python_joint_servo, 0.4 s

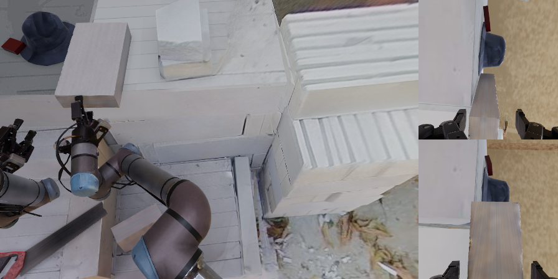R joints 139 -9 38 -209 -129 90, 670 392 645, 99 16 -1, 1 2 100, 88. L joints 118 -37 112 -255 -134 87, 580 563 650, 96 -28 0, 2 6 100, 66. Camera 69 1 1480, 47 -3 -88, -4 -100 2
right.servo_j([2.420, -0.157, 0.664, -3.643, -2.243, 1.567])
right.gripper.move(0.088)
left.servo_j([2.066, -0.649, 1.960, -4.450, -2.338, 1.522])
left.gripper.move(0.066)

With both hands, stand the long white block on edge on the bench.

right.servo_j([2.398, -0.121, 0.581, -3.598, -2.223, 1.566])
